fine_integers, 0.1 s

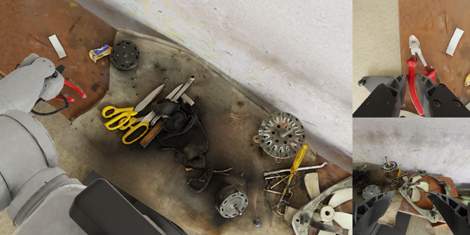R 241 -406 255, 74 31 -60, 37 -93 -3, 79. L 117 496 44, -3 24 -97, 99 11 0, 14. Camera 114 -28 1313, 16 15 -98, 68 -73 0
24150,-40593,25471,-26065,-4784,-12901,7880,11669,49616,4409,-19665,-21985,-2407,1413

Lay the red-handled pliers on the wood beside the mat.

24150,-40593,25471,-26065,-4784,-12901,7880,11791,49327,2915,-19682,-21980,-2365,0
